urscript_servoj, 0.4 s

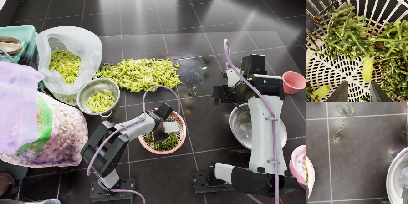R joints -12 75 91 -80 -6 -11, 274 -271 310, 46 0 -89, 1 -100 0, 90. L joints -44 99 57 -35 9 37, 225 -24 49, 5 -27 -96, -99 -14 -1, 21. Camera -81 35 892, 52 -2 -86, -7 -100 -2
servoj([-0.2093, 1.3025, 1.5917, -1.3922, -0.1007, -0.1925]) # right
rq_move(0) # right
servoj([-0.7645, 1.7314, 0.9988, -0.6125, 0.1623, 0.6502]) # left
rq_move(194) # left

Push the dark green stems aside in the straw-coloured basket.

servoj([-0.7734, 1.7565, 0.9843, -0.5992, 0.1731, 0.6568]) # left
rq_move(192) # left
